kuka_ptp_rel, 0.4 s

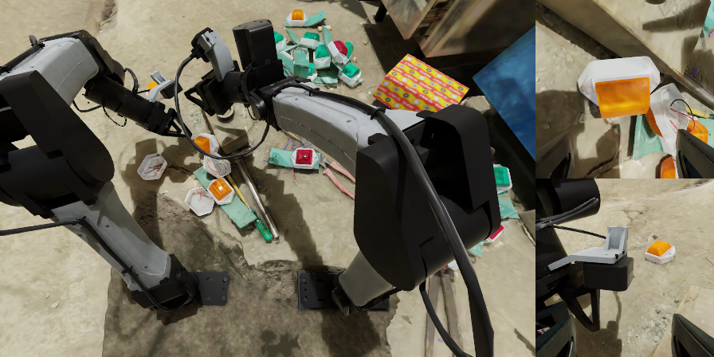R joints 29 108 76 5 -37 -6, 419 153 206, 35 87 -35, 89 -43 -17, 60. L joints 21 125 103 -84 34 55, 375 226 99, 0 -61 -80, -49 -69 53, 63. Camera 62 -2 563, 37 0 -93, 1 -100 1

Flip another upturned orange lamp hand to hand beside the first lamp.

R: PTP_REL {A1 0.42, A2 -1.28, A3 -1.85, A4 2.20, A5 3.21, A6 -0.71}
R: GRIP(60.7)
L: PTP_REL {A1 -1.46, A2 -2.42, A3 -6.07, A4 10.66, A5 -0.91, A6 -6.85}
L: GRIP(64.5)
